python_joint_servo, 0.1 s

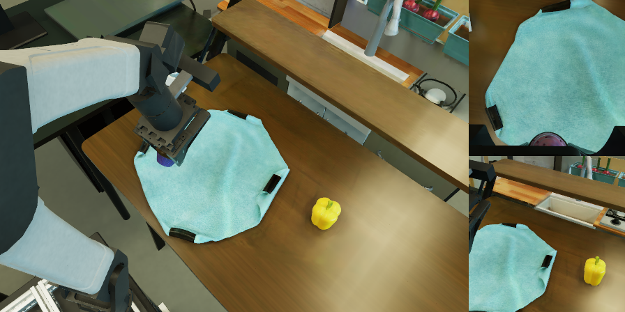R joints 32 85 52 -40 5 21, 222 142 76, 28 7 -96, 19 -98 -2, 47. Camera 68 -212 619, 37 41 -83, 74 -67 0
arm.servo_j([0.566, 1.486, 0.899, -0.704, 0.087, 0.364])
arm.gripper.move(0.047)

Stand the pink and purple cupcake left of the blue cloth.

arm.servo_j([0.681, 1.455, 0.850, -0.529, 0.190, 0.372])
arm.gripper.move(0.002)
